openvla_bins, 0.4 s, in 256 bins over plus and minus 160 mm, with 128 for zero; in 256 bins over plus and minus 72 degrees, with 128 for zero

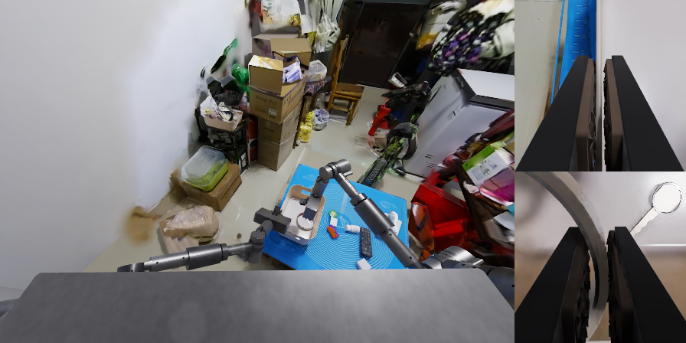R 243 202 836, 1 66 75, 45 -67 59, 6. L 114 208 891, 38 -8 92, 89 28 -35, 2. Base. Camera 912, -1 -66 -75

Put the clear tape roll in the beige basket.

124 128 133 129 127 128 0 128 128 128 128 128 128 0 128 128 128
